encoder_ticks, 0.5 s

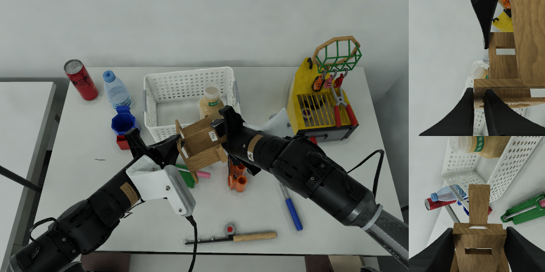R joints 49 82 -77 -10 44 105, 285 -2 293, 56 46 -69, -55 -42 -72, 44. L joints -48 54 -45 37 18 7, 253 87 319, 79 -53 -31, -56 -40 -72, 8. Camera 3 14 854, 44 3 -90, 2 -100 -3
2604,2980,1168,1932,2553,3244,44,1505,2665,1535,2474,2248,2123,8

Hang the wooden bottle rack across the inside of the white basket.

2601,2982,1169,1931,2553,3257,32,1509,2663,1538,2459,2237,2137,28
